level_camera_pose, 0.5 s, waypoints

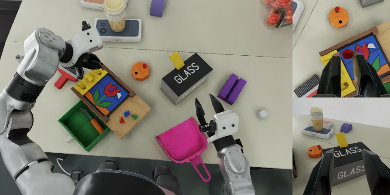R 151 547 196, -31 5 95, 95 -4 31, 33. L -130 547 304, 52 83 21, 37 0 -93, 13. Camera 728, 0 94 35, 100 0 0
R538637299469505595595496531033 L468637326552583521537500407013

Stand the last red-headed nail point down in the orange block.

R538637299469505595595496531034 L489656338543585528554500416000
